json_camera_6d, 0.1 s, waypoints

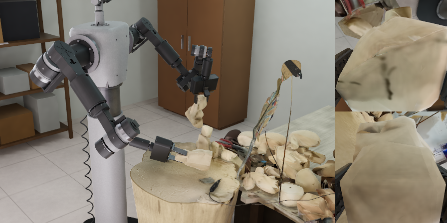R 67 203 1807, 96 29 1, 19 -58 -79, 60. L 180 -62 2147, -10 81 57, -90 16 -40, 61. Camera 914, 0 -94 -34
{"right": {"position": [0.067, 0.203, 1.807], "rotation": [0.229, -0.758, 0.610, 0.186, -0.581, -0.792], "gripper": 0.060}, "left": {"position": [0.180, -0.062, 2.147], "rotation": [0.415, 0.558, -0.718, -0.904, 0.164, -0.395], "gripper": 0.061}}

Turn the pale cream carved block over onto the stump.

{"right": {"position": [0.045, 0.187, 1.789], "rotation": [0.158, -0.384, 0.910, 0.251, -0.876, -0.413], "gripper": 0.019}, "left": {"position": [0.179, -0.061, 2.146], "rotation": [0.415, 0.563, -0.715, -0.904, 0.168, -0.392], "gripper": 0.020}}
